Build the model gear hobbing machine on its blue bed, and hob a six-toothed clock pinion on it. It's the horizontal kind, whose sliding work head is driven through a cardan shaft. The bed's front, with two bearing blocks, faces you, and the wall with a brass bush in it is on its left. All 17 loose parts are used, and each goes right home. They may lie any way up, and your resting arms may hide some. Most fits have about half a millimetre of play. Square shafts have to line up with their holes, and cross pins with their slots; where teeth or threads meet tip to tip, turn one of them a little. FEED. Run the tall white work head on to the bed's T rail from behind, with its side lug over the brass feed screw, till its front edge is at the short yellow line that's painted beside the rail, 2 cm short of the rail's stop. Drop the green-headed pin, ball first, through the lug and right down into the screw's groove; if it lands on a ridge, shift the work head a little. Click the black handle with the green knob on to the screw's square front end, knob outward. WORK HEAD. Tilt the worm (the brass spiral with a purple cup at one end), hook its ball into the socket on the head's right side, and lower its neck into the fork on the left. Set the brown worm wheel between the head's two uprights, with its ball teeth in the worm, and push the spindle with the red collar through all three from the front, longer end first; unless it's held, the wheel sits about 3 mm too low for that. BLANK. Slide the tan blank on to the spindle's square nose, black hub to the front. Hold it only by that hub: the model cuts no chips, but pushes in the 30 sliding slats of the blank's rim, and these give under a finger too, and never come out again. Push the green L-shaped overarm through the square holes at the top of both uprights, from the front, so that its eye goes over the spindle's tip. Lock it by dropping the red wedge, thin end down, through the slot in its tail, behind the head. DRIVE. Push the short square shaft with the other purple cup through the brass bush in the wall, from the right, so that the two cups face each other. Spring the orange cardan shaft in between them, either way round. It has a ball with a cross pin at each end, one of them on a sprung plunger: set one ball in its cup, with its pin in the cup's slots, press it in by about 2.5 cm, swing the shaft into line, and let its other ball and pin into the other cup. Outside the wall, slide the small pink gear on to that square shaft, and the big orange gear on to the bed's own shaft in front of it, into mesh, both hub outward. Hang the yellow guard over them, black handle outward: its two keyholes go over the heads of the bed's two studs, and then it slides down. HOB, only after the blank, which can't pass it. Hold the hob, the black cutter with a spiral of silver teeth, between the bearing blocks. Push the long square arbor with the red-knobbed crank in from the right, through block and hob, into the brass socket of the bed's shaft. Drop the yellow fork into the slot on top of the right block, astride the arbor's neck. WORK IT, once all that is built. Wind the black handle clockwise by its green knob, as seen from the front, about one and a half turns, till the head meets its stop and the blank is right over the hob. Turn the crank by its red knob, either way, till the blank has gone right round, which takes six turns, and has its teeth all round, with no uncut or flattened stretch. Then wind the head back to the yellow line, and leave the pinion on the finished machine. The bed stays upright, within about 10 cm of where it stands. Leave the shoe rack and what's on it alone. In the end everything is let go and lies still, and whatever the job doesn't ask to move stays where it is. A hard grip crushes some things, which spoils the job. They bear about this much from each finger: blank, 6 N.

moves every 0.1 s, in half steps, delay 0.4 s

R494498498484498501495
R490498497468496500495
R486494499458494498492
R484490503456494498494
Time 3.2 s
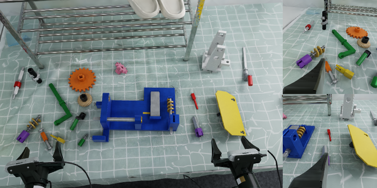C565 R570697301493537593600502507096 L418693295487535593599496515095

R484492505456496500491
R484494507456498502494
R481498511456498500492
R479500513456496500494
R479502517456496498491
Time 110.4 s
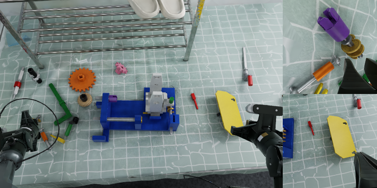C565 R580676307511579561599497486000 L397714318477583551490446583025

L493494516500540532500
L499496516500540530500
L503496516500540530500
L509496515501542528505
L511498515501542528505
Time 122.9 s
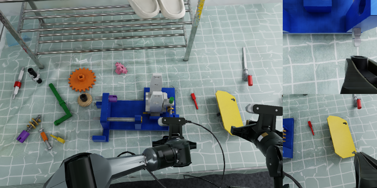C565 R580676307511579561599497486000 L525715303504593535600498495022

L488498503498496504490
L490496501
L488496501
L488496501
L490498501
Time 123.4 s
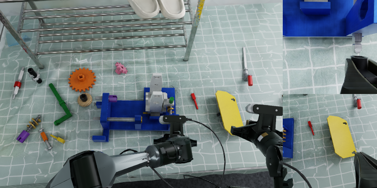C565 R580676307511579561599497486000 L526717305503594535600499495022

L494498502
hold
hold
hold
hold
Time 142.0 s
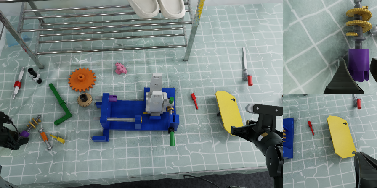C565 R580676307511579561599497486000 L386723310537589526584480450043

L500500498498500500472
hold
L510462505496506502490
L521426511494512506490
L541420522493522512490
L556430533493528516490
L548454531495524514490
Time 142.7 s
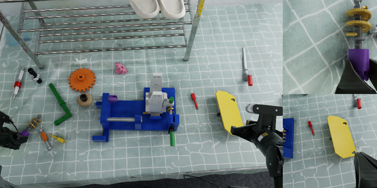C565 R580676307511579561599497486000 L386723310537589526584479450028

L552462531497524516490
L556460531499526518490
L549462529499522516490
L552458531501522518490
L559456529503524518490
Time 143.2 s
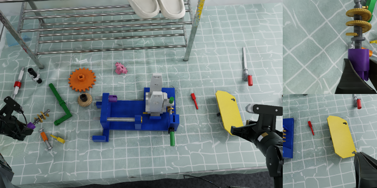C565 R580676307511579561599497486000 L395712315534593514577482439028

L553456527505522518490
L559454527507524518490
L565452529509524519490
L559454527511522519490
L563454529513522517490
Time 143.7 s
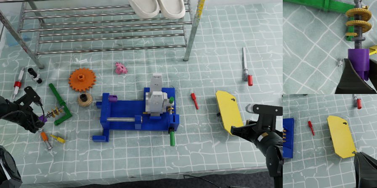C565 R580676307511579561599497486000 L408707320525597507566488426028

L564452531515524517490
L560452531517522517490
L564452533519522515490
L566452536519522515490
L566452536521522513490
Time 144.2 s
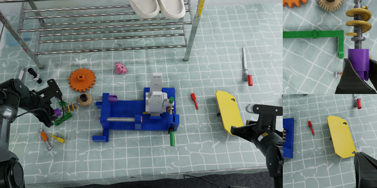C565 R580676307511579561599497486000 L421701325515599507553498415028

L568454538521522511490
L572458538521522511490
L572460540521522511490
L574466542520522509490
L576470544520524509490
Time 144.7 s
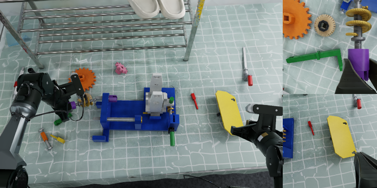C565 R580676307511579561599497486000 L436695329506599512536509407028

L576472544520524509490
L580476542520522509490
L582478542520522507490
L582480542520522507490
L584482539520522505490
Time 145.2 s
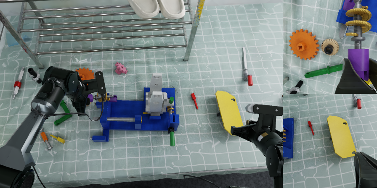C565 R580676307511579561599497486000 L452690335502598520518519403028

L586484535520522505490
L586484531520522503490
L589484527520522501490
L585486523518520501490
L577484520518518499490
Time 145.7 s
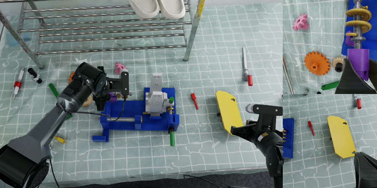C565 R580676307511579561599497486000 L469689340499596527499527404028

L561484519516514499490
L549490519514510497490
L539496518514508497490
L535498516512506495490
L531496516512504495490
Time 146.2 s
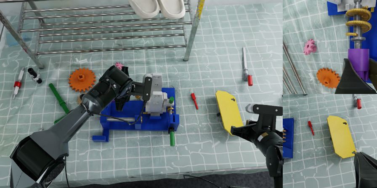C565 R580676307511579561599497486000 L485691341500594533483532407028

L525496513510504495490
L523494513510504495490
L521494513510504497490
L519498511508504496490
L519498511508502496490
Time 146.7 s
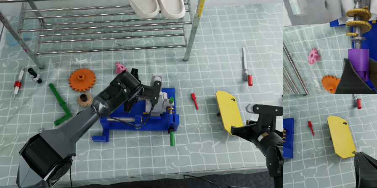C565 R580676307511579561599497486000 L491693342501593536478535409028

L515494513508502494490
L511490513508500494490
L507486512508500496490
L507486512506500496490
L507486510506502496490
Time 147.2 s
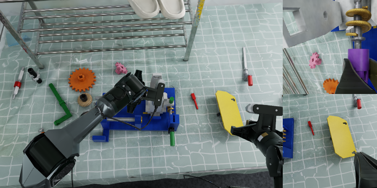C565 R580676307511579561599497486000 L494695342501593537476537410028

L505486510506502496490
L505484510506502494490
L506486508506502496490
L504488506
L500490504
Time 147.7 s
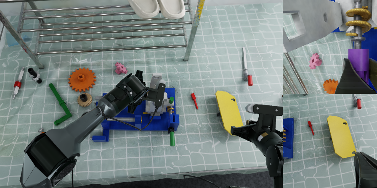C565 R580676307511579561599497486000 L494696342501593538477537410028

L500492502
L500492502
L500494502
L500496500
hold
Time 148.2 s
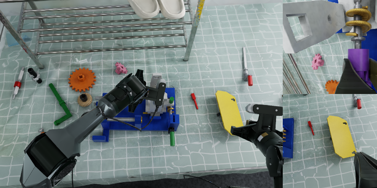C565 R580676307511579561599497486000 L495695343502592540476539411028

hold
hold
hold
L500506500494496500490
L498510500490492499490
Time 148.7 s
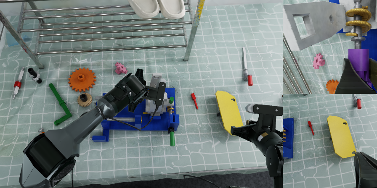C565 R580676307511579561599497486000 L495694343503591540476540411028

L500516498488492499490
L498528494484492501490
L502528492486494503490
L509524490490496505490
L511518491494498504490
L512518493494498504490
L516516493
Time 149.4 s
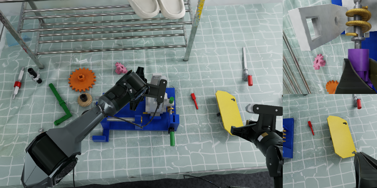C565 R580676307511579561599497486000 L496694344504592539479539410028

L516516493496500502490
L516518493
L516518493
L516518493
L516516493
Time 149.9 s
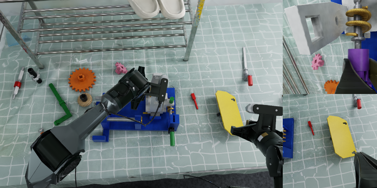C565 R580676307511579561599497486000 L496694344501593537480537409028

L516516493
L516516493
L514512493
L512508493
L512504495
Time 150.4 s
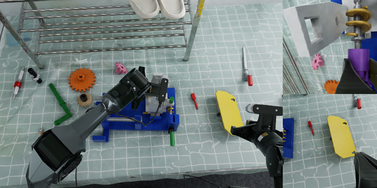C565 R580676307511579561599497486000 L497695345500593537479536409028

L508500498
hold
L494498502
L494498502
L494498502
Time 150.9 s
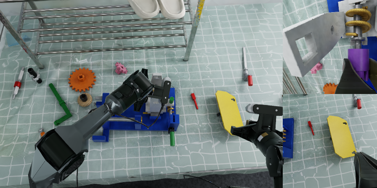C565 R580676307511579561599497486000 L499697343501593536479535409028

L494498502
L496498502
L496498502
L496498502
L496498502
L496498502
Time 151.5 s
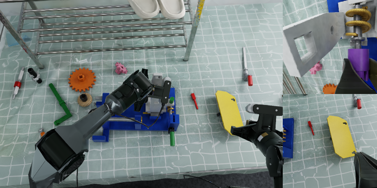C565 R580676307511579561599497486000 L499697343501593536479535409028

L496504502501502490490
L496510502501502480490
L496514502501502476490
L498514500501502476490
L500512500501502480490
L500512500501502480490
L498512502501502480490
L500510500501500482490
L500510500501500482490
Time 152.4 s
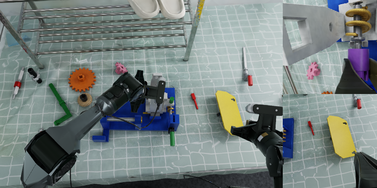C565 R580676307511579561599497486000 L498699344513593536483537409028

L498512502501500480490
L498512502501502480490
L498512502501500480490
L498512502503500480490
L496512500503500482490
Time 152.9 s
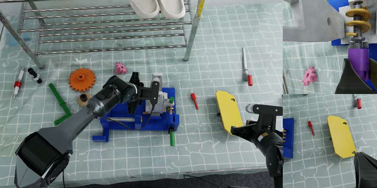C565 R580676307511579561599497486000 L497702344524590535488539409028

L496512502501500482490
L494512502501500482490
L494514502501500482490
L496512498501500490490
L496510496
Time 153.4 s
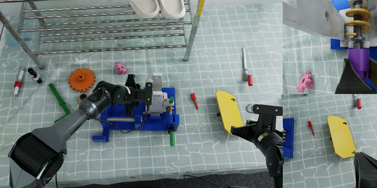C565 R580676307511579561599497486000 L497705344536586535493540409028

L496506496
L496506496
L496506496
L496506496
L496506496
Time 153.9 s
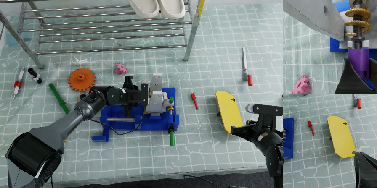C565 R580676307511579561599497486000 L497707344544583536497541409028

L496506496
L496504496
L496504496
L498504496
L498504498
L498504498
L498504498
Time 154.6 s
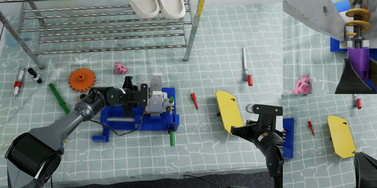C565 R580676307511579561599497486000 L497707344544582536497542409028

L498504498
L498504498
L498504498
L498502498
L498502498
L498504498
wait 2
L500500498498500500518
L500498500500500500518
L500498500500500500514
L504498500
L506496498
L506496498
L506496498
L504496500
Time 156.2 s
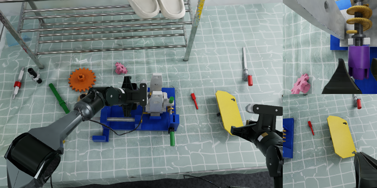C565 R580676307511579561599497486000 L496707344544582536498541409045

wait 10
R499504512497506510514 L483480489498496500500
R501506524495512520506 L463458480496494500500
R498506532493516524500 L453448471494490498500
R502504536495518526500 L435458477492480498500
R508506538495520526500 L425468482490472497500
R510504535495520524505 L431480488488472497500
R514506539497520524506 L427482488488468495500
R518506541497522526505 L423482484488466495500
R516506535497520522500 L435488485490470495500
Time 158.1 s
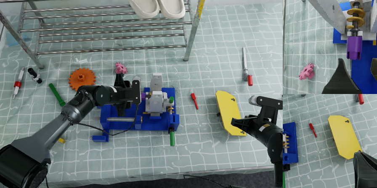C565 R580678312507583556597508477003 L489697341543582539504541409045

R522506537499522524500 L433488482490468495500
R528508540499524526500 L427486480490464495500
R522506533501520522500 L439492483490470495500
R526508537501522522500 L435490481490468495500
R534508540501524524500 L429492476490464495500
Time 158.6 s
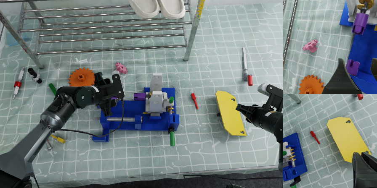C565 R584681318500586550590521463006 L475690340537582543525536410045

R530506534501520520500 L443496479490470495500
R534508534503524522506 L439496475492468496500
R542510538503526524506 L431494470492464494500
R534506530503522518500 L447500475492472496500
R540508532503524520500 L445498473492468494500
